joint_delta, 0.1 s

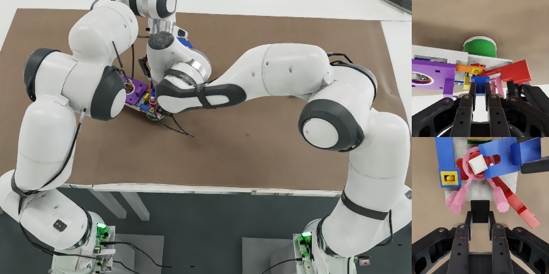R joints 29 29 27 -97 -15 123 -2, 396 128 65, -1 0 -100, 90 -43 -1, 24. L joints -36 35 15 -79 -14 71 -5, 467 186 112, -68 12 -73, -20 -98 2, 16. Camera -181 9 1031, 44 0 -90, 3 -100 2

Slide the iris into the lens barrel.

R500500500500500500500476 L506519499526494471495485
